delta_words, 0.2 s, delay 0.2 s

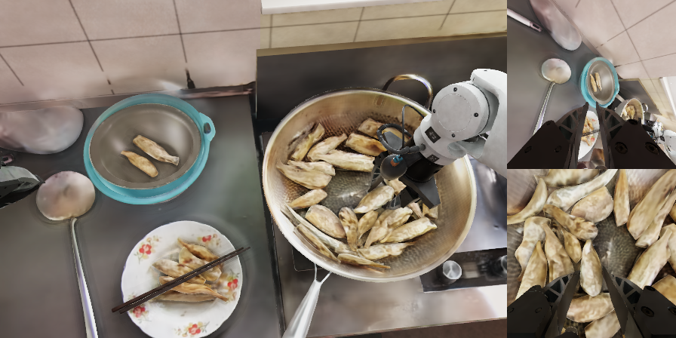R 231 775 323, -31 94 -14, -43 -1 90, 41. L -303 567 255, 36 78 52, 63 -61 48, 18. Camera 801, 0 90 44, 100 0 0

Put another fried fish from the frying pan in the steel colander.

R down 1 tipaway 0 close 5 L right 0 tipaway 0 close 1
